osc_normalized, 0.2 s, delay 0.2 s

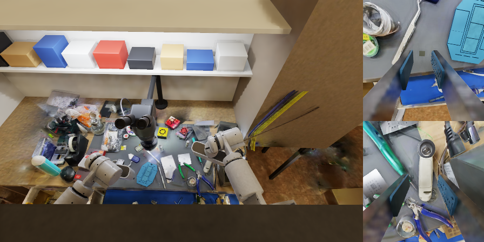R 439 -137 72, 27 -10 -96, -40 -92 -1, 42. L 361 284 52, 20 0 -98, -18 -98 -3, 26. Base. Camera 60 1 882, 61 0 -79, 0 -100 0

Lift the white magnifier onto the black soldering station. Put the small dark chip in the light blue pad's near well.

[-0.007, 0.003, -0.016, -0.002, 0.003, -0.010, 0.13, -0.001, -0.003, -0.004, -0.005, 0.016, -0.008, 0.43, 0.000, 0.000, 0.000]
